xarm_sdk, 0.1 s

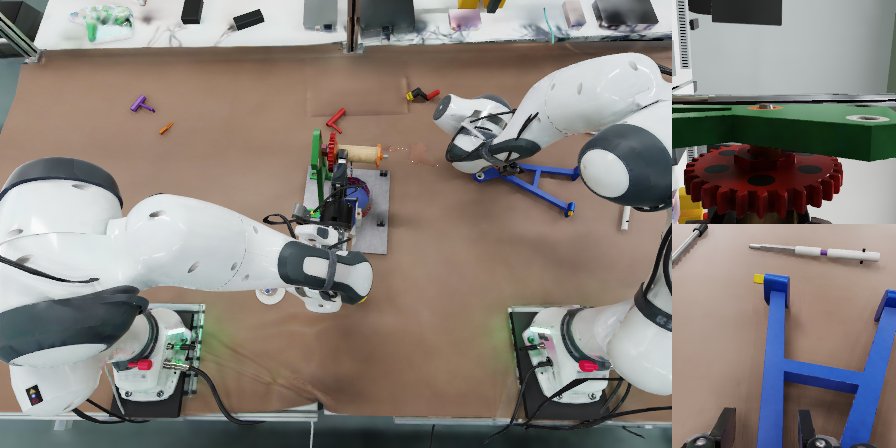R 486 -505 26, -16 -81 -56, -98 18 3, 41. L 394 26 241, 98 -12 17, -17 2 99, 36. Camera -10 28 930, 33 2 -94, 0 -100 -3
right.set_servo_cartesian([485.7, -505.1, 26.4, 177.2, -55.9, -97.8])
right.set_gripper_position(409)
left.set_servo_cartesian([394.0, 26.2, 240.9, 80.3, 0.0, 82.8])
left.set_gripper_position(360)

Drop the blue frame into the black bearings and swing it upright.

right.set_servo_cartesian([484.8, -504.9, 28.6, 177.6, -55.8, -98.2])
right.set_gripper_position(414)
left.set_servo_cartesian([394.1, 26.4, 240.8, 80.4, 0.0, 82.8])
left.set_gripper_position(1)
